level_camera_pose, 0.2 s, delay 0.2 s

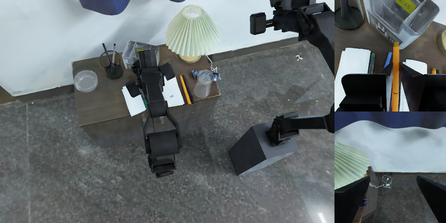R 348 616 629, -18 64 75, 97 -2 25, 86. L -61 834 512, -8 83 55, 89 -19 41, 9. Camera 900, 1 91 41, 100 -1 0
R587654407482564575597498525086 L485709378492583555589481541009

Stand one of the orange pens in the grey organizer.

L484707378491578562589479540007
